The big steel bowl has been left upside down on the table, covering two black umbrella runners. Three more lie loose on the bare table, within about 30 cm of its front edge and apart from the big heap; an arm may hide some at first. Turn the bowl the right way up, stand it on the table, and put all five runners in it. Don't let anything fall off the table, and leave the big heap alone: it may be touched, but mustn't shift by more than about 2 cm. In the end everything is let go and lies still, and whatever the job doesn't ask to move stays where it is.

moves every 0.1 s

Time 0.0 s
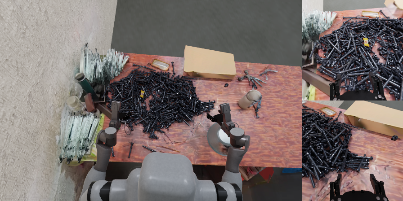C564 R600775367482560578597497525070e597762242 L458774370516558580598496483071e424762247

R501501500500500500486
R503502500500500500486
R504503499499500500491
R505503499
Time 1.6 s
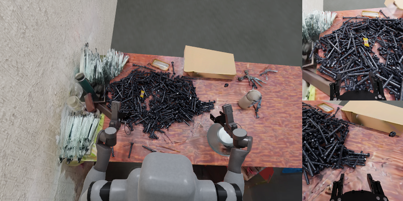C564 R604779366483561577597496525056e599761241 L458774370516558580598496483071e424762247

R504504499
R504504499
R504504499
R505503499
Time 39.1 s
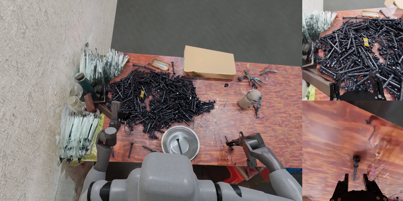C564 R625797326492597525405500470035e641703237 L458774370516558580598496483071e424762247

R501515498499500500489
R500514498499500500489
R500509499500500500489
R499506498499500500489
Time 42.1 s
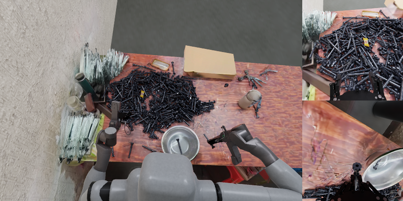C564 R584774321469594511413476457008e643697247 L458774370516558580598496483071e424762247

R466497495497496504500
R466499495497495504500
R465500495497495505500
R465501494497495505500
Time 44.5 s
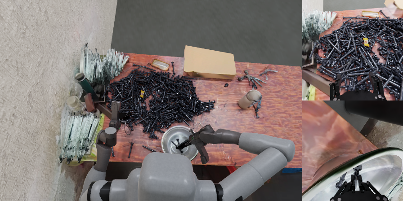C564 R541796317448585493430453446008e631692290 L458774370516558580598496483071e424762247

R499506499
R500504499
R500502499
hold
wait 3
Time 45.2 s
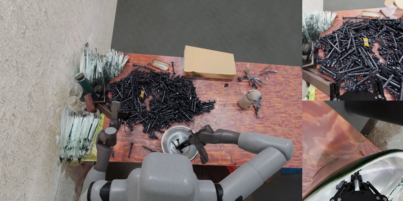C564 R540797317448585492430453446008e631692290 L458774370516558580598496483071e424761246

R504486500499499500531 L505500494500505501468
R507472501499500500531 L510500488499510501468
R507463504501501500521 L511501485499511502480
R504474504 L506500491500507502500e475485497
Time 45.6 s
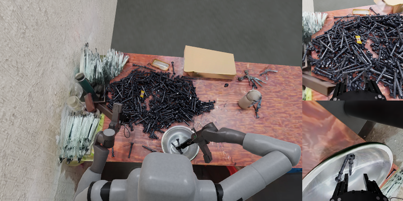C564 R543787317449585491430452447038e634689284 L462774366525559577596497471039e417758245

R510476505 L507501490500508502500e473482498
R518473503 L510501487499511503500
R521469506 L512502485499511502500
R514479505 L507501490500507502500
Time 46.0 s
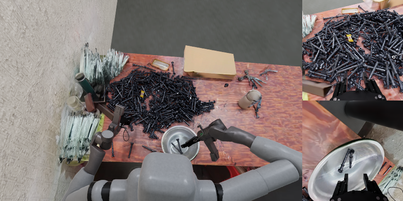C564 R550777317449585491430452447038e638687275 L466774362534559573591499459039e407750244

R516483506 L510502486499511502500e475477500
R524481505 L517501480498517502500e467467502
R529482509 L517502476498518505500
R530484510 L518502476499518504500
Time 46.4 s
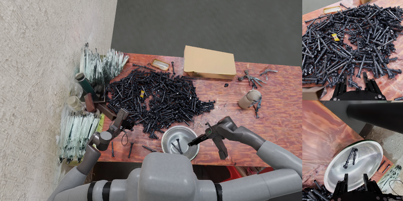C564 R560771318449585490430452446038e641689266 L472774354548562563579501439039e397740245

R531487509 L518502476499519503500
R532488509 L516503477499518504500
R532489508 L517502477499518504500
R532490507e503505484 L519501477499518503500
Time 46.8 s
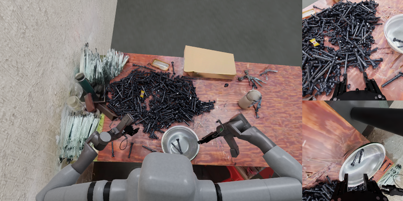C564 R573767320449585491431452446038e642693258 L480774344560565547560503420039e390730248

R533491507 L518500478499518503500
R533489509 L518500478499518503500
R532489508 L517500479499518504500
R532490507 L517501479499518503500
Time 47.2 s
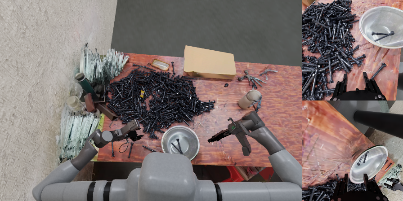C564 R587763322449586491430453446038e643696253 L487775333567569528536503407039e388726254

R518494506 L517500480500518503500
R505498504 L517500480499518503500
L518501480499518502500
L518503481500518502500
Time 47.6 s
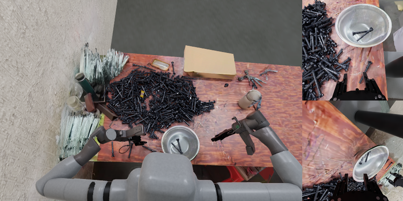C564 R590763323449585492430453447038e643697252 L494776324569572509509503400039e390727260

L517510481499518503500
L516515483499518502500
L512521488499518502500
L508526492499518503500
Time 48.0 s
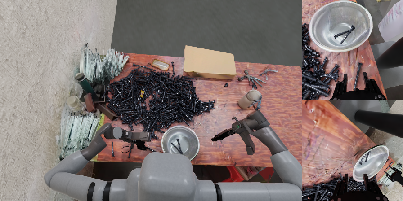C564 R590762323448585492430453447038e643697252 L499783317566575489481502402039e394732268

L504516497499510501500
L503513498499508501500
L502517497499511502500e506499519
L504517498499511502500e506497521
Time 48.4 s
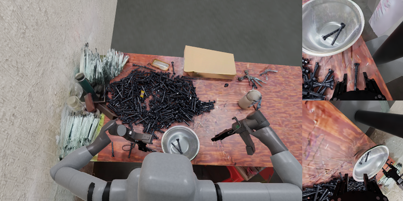C564 R590762323448585492430453447038e643697252 L500790315562576479467500406039e397734274

L501510500500506502500
L501508499500504501500
L501509498500504500500
L501509499e500494509
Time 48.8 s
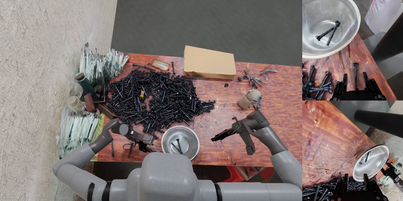C564 R590762323448585492430453447038e643697252 L501793315560576475461500408039e399734278

L501507499499502501500e499491510
L498507500500503502500
L500506499500503500500
L501507499500502500500
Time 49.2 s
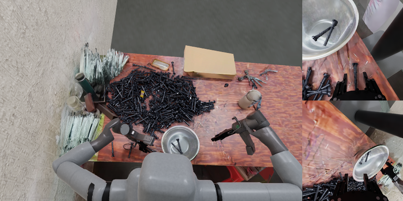C564 R590762323448585492430453447038e643697252 L501796315558577473458500409039e399732280

L501507499500502501500e501495508
L501504499e500494507
hold
hold
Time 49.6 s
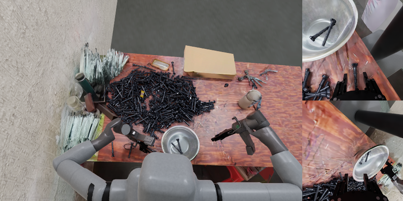C564 R590762323448585492430453447038e643697252 L501797314557577472456499410039e399732282

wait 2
L501506499500500500494
L502512499500500500494
L503514497499500500489
L502513497499500500489
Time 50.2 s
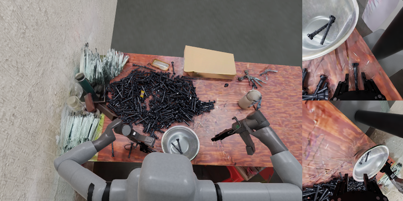C564 R590762323448585492430453447038e643697252 L502801314557577472456500410029e400732282

L501510498499500500489e500497504
L501506498499500500489e499495505
L499503500500500500489
L500502500500500500490
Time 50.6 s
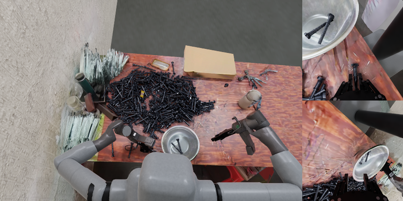C564 R590762323448585492430453447038e643697252 L502803314558577471456499410013e400732283

L500501500500500500492
L500501500500500500494
L500490500500500500495
L500478500500500500495
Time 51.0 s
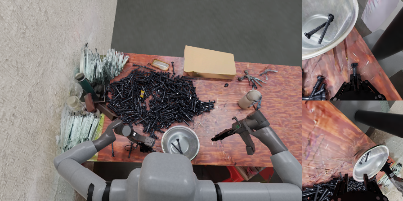C564 R590762323448585492430453447038e643697252 L502801313557577471457498410008e400731284

L505461502501501500495
L509450503501501500504
L507467503e497486508
L502489502e497491504
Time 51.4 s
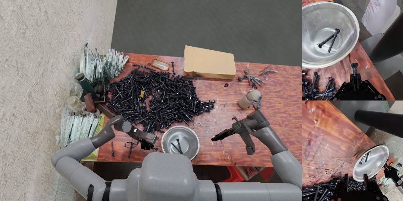C564 R590762323448585492430453447038e643697252 L504787314557577471456499410008e399727286

hold
hold
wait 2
L513481502
L525463505
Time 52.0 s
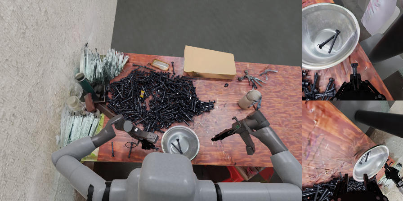C564 R590762323448585492430453447038e643697252 L507783314557577470457497410008e400726288

L531465507
L529478508
L530489506e518495525
L531495507e520495525
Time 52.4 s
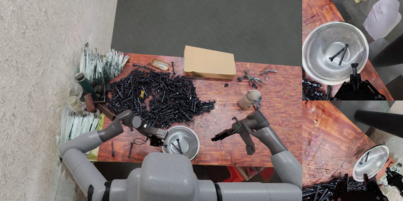C564 R590762323448585492430453447038e643697252 L519775316558576471456499410008e408726298

L530501507
L531501507
L531504507
L531507507
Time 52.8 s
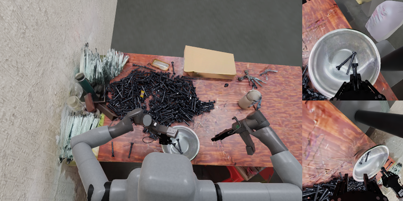C564 R590762323448585492430453447038e643697252 L532776319557577471456499410008e418727305

L529512505e524502515
L527515505e523502513
L523520505
L522523504
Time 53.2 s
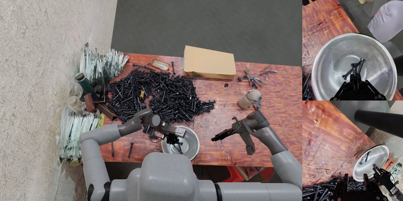C564 R590762323448585492430453447038e643697252 L542783321557577472456500410008e427729309

L513515501
L510514500
L511517502
L510518501
